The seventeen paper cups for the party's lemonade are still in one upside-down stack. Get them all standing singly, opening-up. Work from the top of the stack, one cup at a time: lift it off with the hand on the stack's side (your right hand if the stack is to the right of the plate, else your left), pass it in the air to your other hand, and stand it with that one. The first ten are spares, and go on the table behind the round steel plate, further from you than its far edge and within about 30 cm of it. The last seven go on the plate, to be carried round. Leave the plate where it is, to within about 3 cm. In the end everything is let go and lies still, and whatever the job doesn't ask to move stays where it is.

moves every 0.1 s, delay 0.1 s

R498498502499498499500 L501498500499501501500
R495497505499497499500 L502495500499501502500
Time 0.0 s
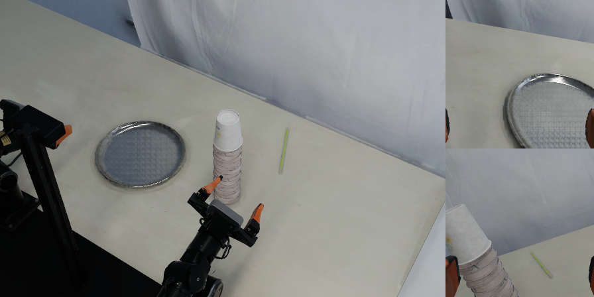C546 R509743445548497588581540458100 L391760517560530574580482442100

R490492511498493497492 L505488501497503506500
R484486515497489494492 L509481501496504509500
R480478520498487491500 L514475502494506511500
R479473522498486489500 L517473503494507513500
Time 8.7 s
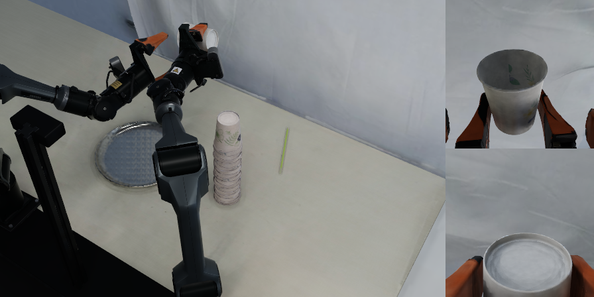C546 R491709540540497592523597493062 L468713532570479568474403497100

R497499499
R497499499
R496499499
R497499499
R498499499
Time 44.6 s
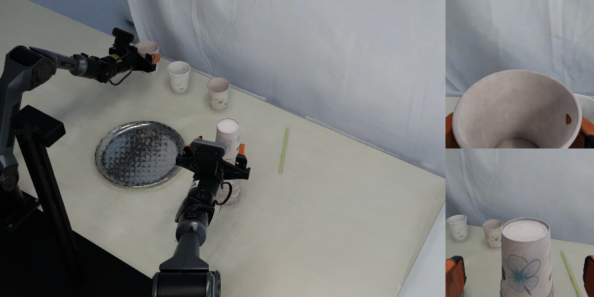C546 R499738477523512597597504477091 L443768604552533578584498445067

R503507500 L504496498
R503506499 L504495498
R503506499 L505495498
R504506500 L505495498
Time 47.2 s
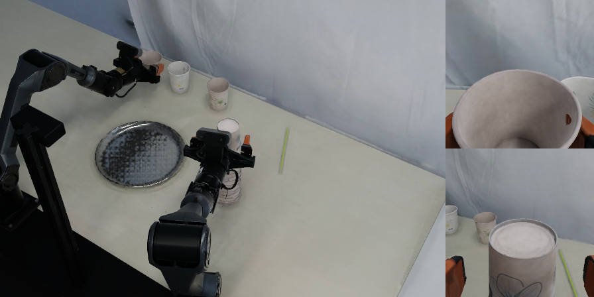C546 R503743490524517596597499476091 L445779605552528581584500446067

R505494521503499500491 L499530498
R502493512502499500486 L499520498
R501493507502500500490 L499513498
R500493504502500500471 L499510498499500501518
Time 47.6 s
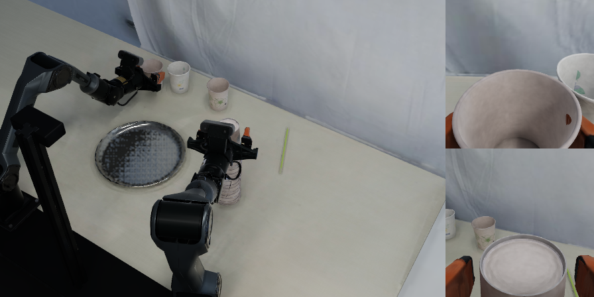C546 R504744496523517596597499477078 L445786605552528581584500446067

R500494503502500500475 L499509498499500501518
R500493503502500500488 L499509498499500501511
R500493503502500500494 L499510498
R500494502502500500494 L499509498
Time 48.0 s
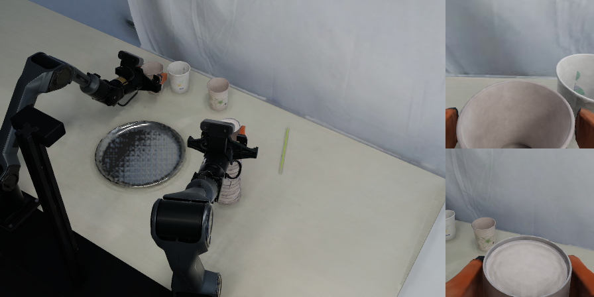C546 R504743496523516596597499477056 L445786605552527581584500446085

R500496501501500500494 L499506498
R500498501501500500504 L499503499
R500490500 L496500494
R500482500 L492497488
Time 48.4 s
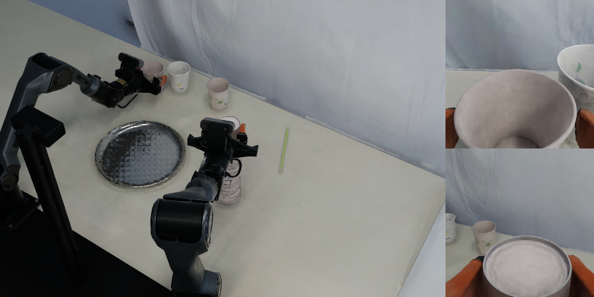C546 R505742497523515596597499477056 L445788604552529580584500446085

R500471499 L488492482
R500463498 L487485479
R500461497 L487482479
R500461499498501502500 L491473484501501497512
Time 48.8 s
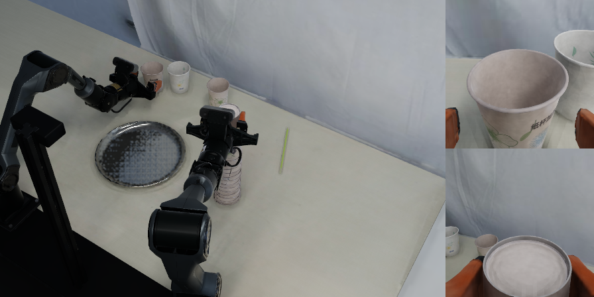C546 R504731498523513597597500477056 L441788598552530580584500446085

R499461500499501504500 L495466489499501495512
R496474505500501507500 L500457491497501492505
R493487508502501509500 L502455490495501490500
R492496511503501510500 L503457489493502489500
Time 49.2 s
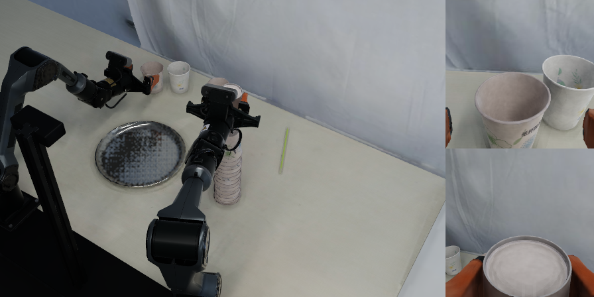C546 R505718499525512596596506474056 L439777594554527580583495445096

R492502513503501511500 L505460484492502489500
R493501514504502511500 L506462481492502489500
R494501513504502511500 L508463478492502489500
R496501509503502508500 L506474484494501492500
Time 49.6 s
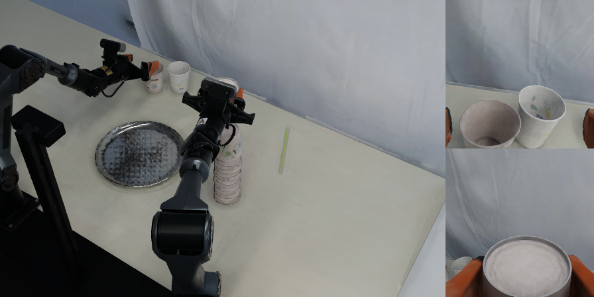C546 R503718503526511596594519473056 L441763589559525577581480445096

R496501509503501508500 L508475481494501492500
R494501511504501509500 L508474477494502491500
R493501513505502511500 L510469473493502490500
R494502509503501508500 L507475481494501492500
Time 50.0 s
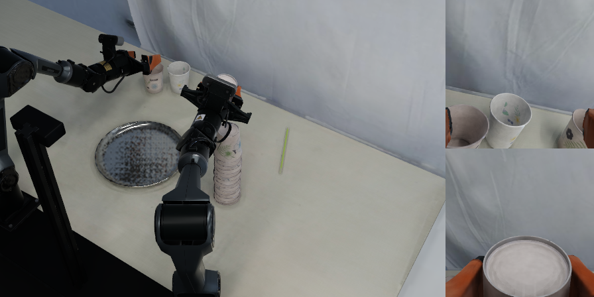C546 R501718507527509596591529471056 L444754582563523574577469445096

R495501509503502509500 L508476479494501492500
R494501511504502510500 L509476476493500491500
R494501513505502511500 L510472471492501489500
R495502509503501508500 L507478479494500491500
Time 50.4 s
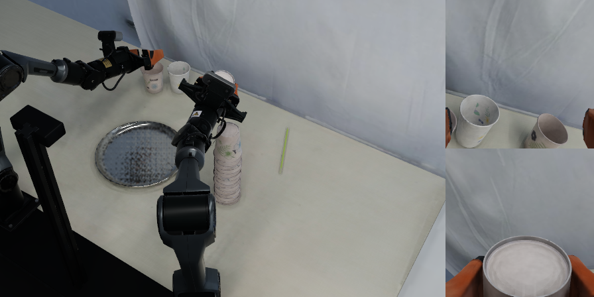C546 R500719511529508595587540470056 L448746575566521572573459445096

R495502509503501508500 L507478479494500491500
R494501511504501509500 L508477476493500491500
R493501513505502511500 L510472470492501490500
R495501509503501508500 L507479478495501492500
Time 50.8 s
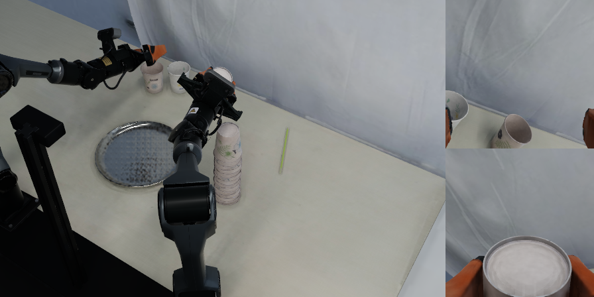C546 R499719514530506595582549471056 L452738567569518570567447448096

R495501510504501509500 L508480477495501491500
R493501512504502511500 L510479473494502490500
R493501513505502511500 L510478473493502490500
R492502515505502513500 L511480471492502487500
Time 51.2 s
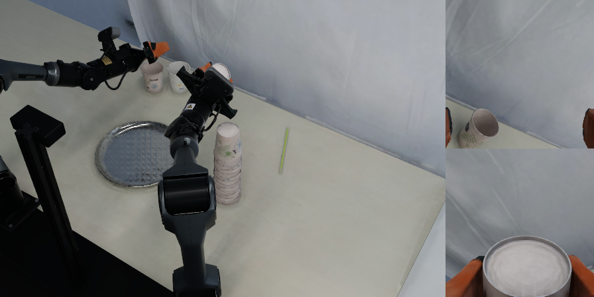C546 R497719518532505594575560471056 L455731558572514568559437450096

R492502517506502515500 L512482468491502485500
R491502520507503517500 L513484467490502483500
R490502520508503518500 L511486470490502482500
R490502520508503518500 L509489474490501481500
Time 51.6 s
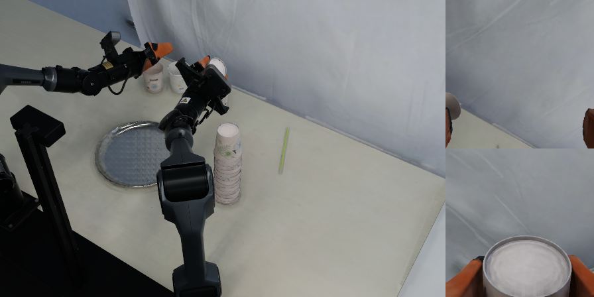C546 R495720524535504593562573473056 L460726548576509565547424455096

R491502519507503518500 L508491477490502480500
R492502517507503517500 L506493480490502480500
R492502515507503517500 L506495483489502480500
R493502513508503518500 L506497485490502482500
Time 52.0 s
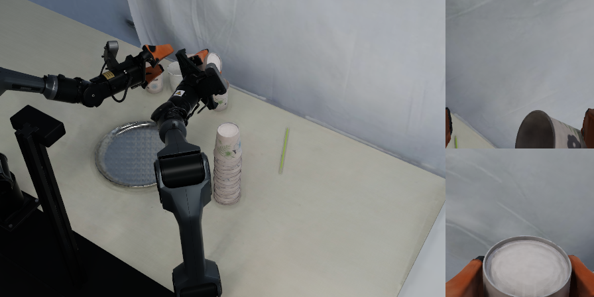C546 R493720531539503592545587478056 L463724540578500563528411465096

R493501511507503518500 L506498486491503483500
R495501507505502512500 L504499491494502488500
R495501506505502511500 L504499492494502488500
R495501506505502512500 L505500492493503487500
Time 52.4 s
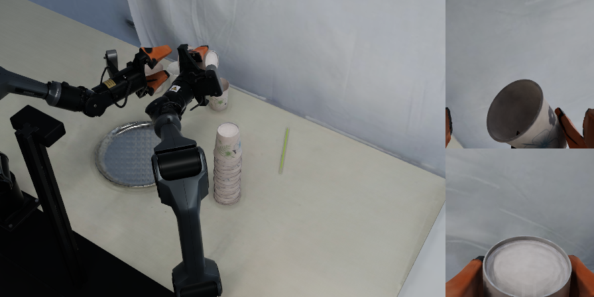C546 R491720535543503590528595484056 L464724536578492562511404474096

R496501504504501510500 L504500494494502490500
R496501504505501512500 L504500494494503488500
R496501505506502514500 L504500493493503487500
R495501505506502514500 L503500493493503487500
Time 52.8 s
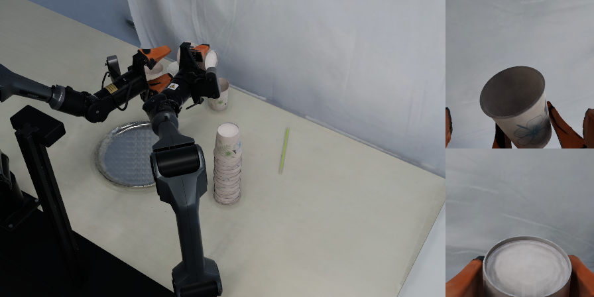C546 R491721536545503589515598489056 L465724534577486562497402481096

R495501505504501511500 L504500492494502489500
R495501503502500506500 L503499494497502493500
R496501502 L502500497499501497500
R497501501
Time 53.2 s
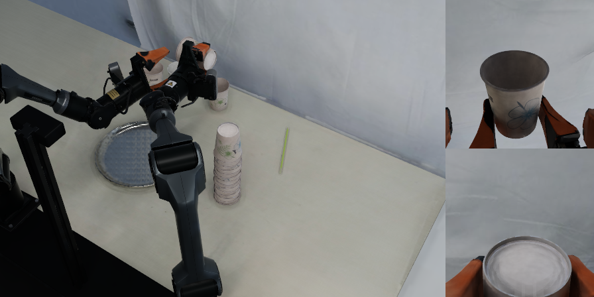C546 R490721538548504588503600494056 L466723532577481561485402487096

R497500501
R497500500
R496500500
R497501500
R497501500
hold
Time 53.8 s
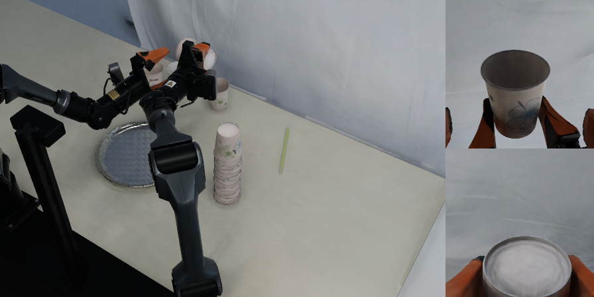C546 R490721538547504588503600494056 L466724532577480561485402488096

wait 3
L505499505
L511498509
L521494518
L528490526
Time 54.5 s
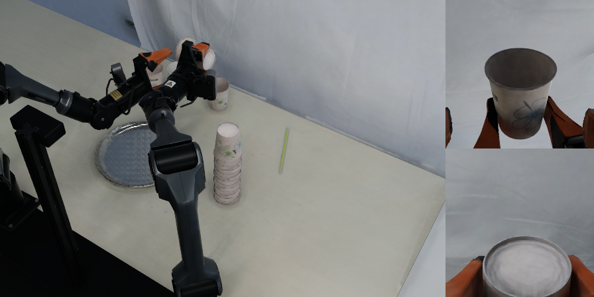C546 R490721538547504588503600494056 L469725533577481561485402488096

L524490523
L522491521
L522491520
L519491517500500499487
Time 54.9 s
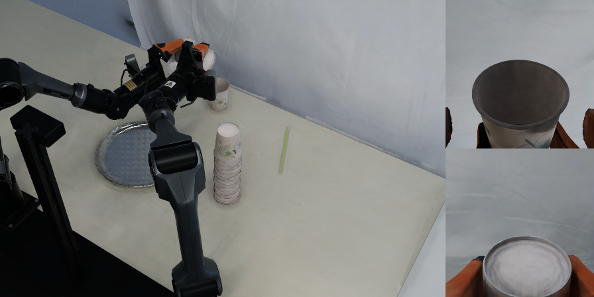C546 R490721538547504588503600494056 L477723540577481561485402488096

L514492513500500499487
L507494508500500500472
L503495505500500500478
L501495503500500500489
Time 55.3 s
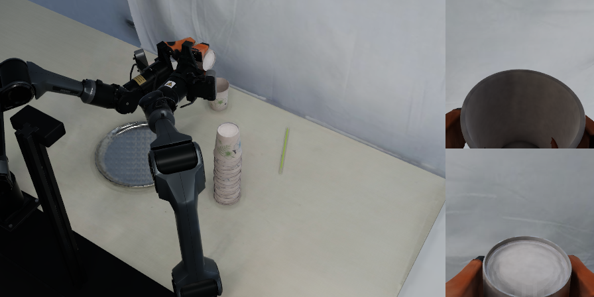C546 R490721538547504588503600493056 L481722544577481561485402488070

L501496503500500500495
L501496503500500500495
L501496503500500500495
R500498500500500500536 L500496503500500500505
R499499499500500500536 L499497503
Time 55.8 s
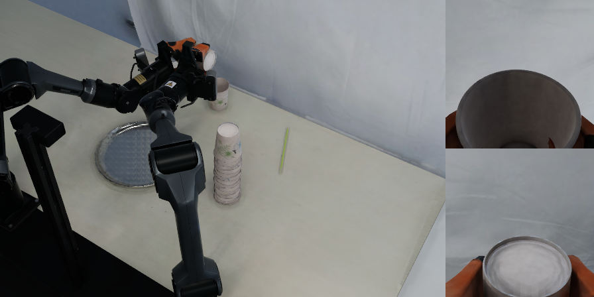C546 R490721538547504588503600494062 L482721544577481560485402488067

R498499492499500498523 L494498506501499501500
R497499485498499496505 L490499508503500503500
R498500472496499492500 L487504516506500508500
R500500462495498488500 L484510522508499512500
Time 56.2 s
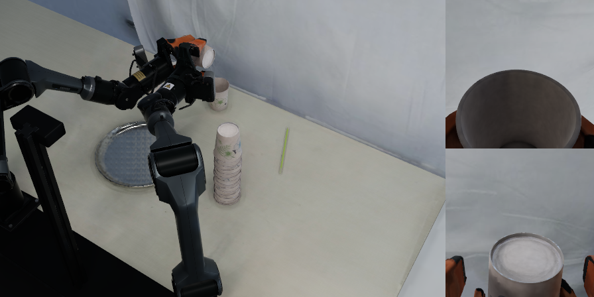C546 R488721536546505589504600493091 L481721546577482561487402487067

R502499466496499488500 L486511519507499511500
R506498465496500487500 L491516517508499512500
R509499462495500486500 L495519517509500513500
R510500461495500487500 L497522517509500513500
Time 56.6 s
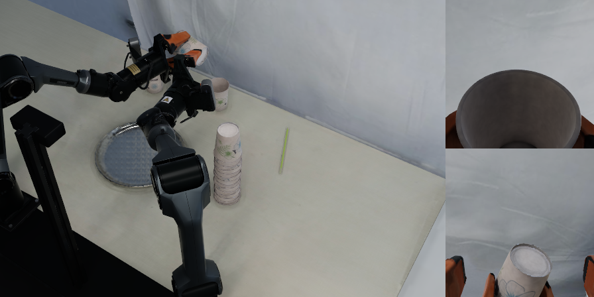C546 R487721523542504591519597487091 L476724555578486560499402478067

R512499460495499487500 L499527518509500514500
R514500459495499486500 L501527518509499514500
R514500462495499487500 L502523517509499512500
R513502462494498486500 L502522517510500512500
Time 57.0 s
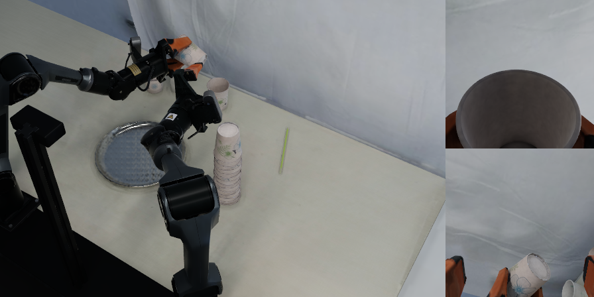C546 R490720509540503592533593482091 L475733562580493560514406470067

R513504461493498486500 L501523518510500513500
R513505464493498487500 L501521517509500512500
R513510464493498486500 L501524519510499514500
R514516464492498485500 L502526521511499515500
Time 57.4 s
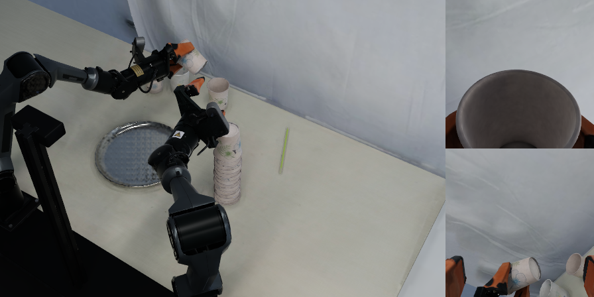C546 R494720496537503593547586479091 L475741568580499560527412462067

R511516472494499487500 L501521517510499512500
R510519476493498486500 L501522517510500513500
R509522476492497484500 L501523519511500515500
R509526479491497482500 L501523519513499517500
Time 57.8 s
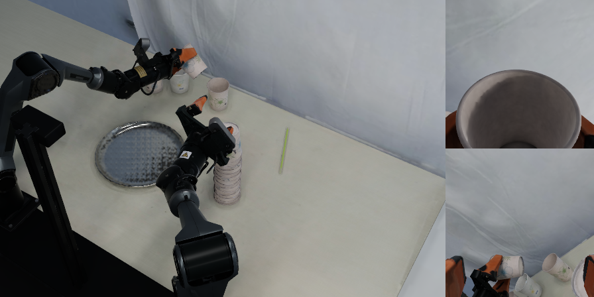C546 R497724486534504594560576475091 L476749575579505561540421454067

R507527483491497481500 L501524518513499519500
R506525487491497481500 L501521514513499519500
R505523490491496481500 L501518512513499519500
R504520492491496481500 L501515509513499518500
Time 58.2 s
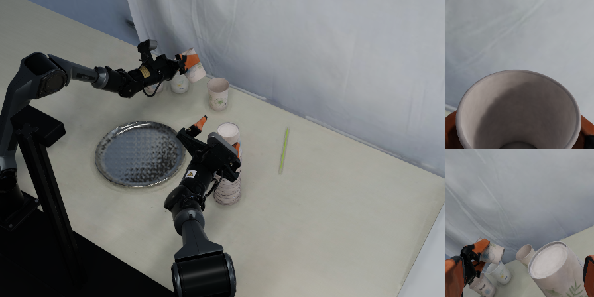C546 R498733480530506595576558472091 L476757581577513562556438444067

R504518494491496481500 L500514508513498518500
R503516496491497481500 L500512507513498518500
R503514497491497481500 L500511505512498517500
R503510498494498487500 L501507502508499512500
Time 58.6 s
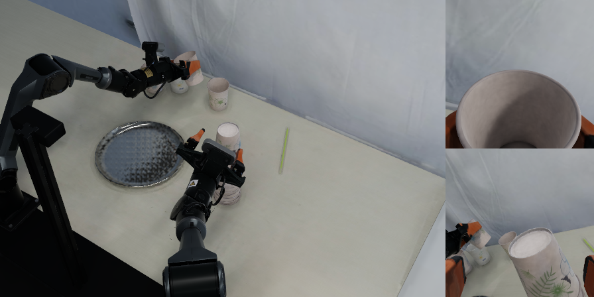C546 R499738478526510596588538472091 L475763584573520566567460438067

R504509498494498487500 L502506500508499512500
R504509499493498486500 L503505499510499513500
R503508499495499489500 L503503498508500510500
R503508499494499488500 L503504498508500511500
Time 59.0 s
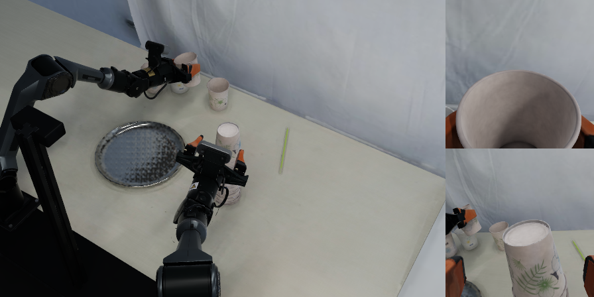C546 R499741478524512596594521474091 L475765586569524569573478435067

R504508499493498486500 L502504498509499513500
R504508500493498486500 L502505498509499514500
R503508500494498488500 L503505497508499512500
R503505500497500493500 L503503496505499506500
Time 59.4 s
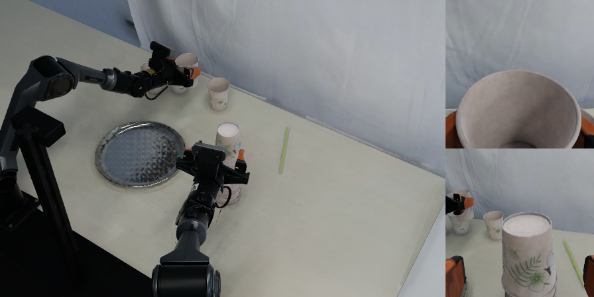C546 R499743477522515596597505477091 L475767586565527571575495434067

R504504500498501497500 L502501496502500502500
R504504500 L502499497
R504503500 L502498497
R504503500 L502498497
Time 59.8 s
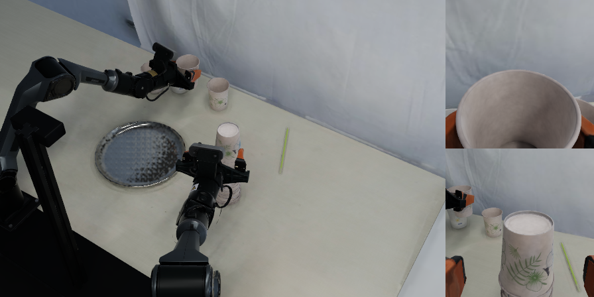C546 R499743477522516596598500478091 L475768586563528572575500434067

R504503500 L502498497
R504502499 L502498497
R503501499 L501498498
R502501500
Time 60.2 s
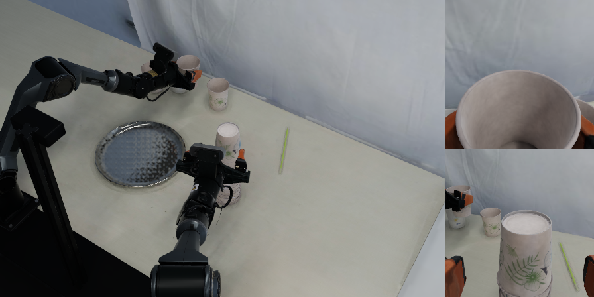C546 R499743477522516596597500477091 L476767585564528572575501433067

hold
hold
hold
hold
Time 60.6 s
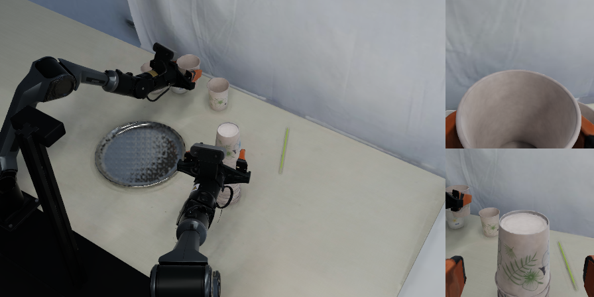C546 R500743477523516596597500477091 L476767585564527572575500434067

R502500506 L500507500
R503500513 L501514500
R506498525 L502528501
R507493536503500499500 L503542501
R507489534504499499500 L502541500
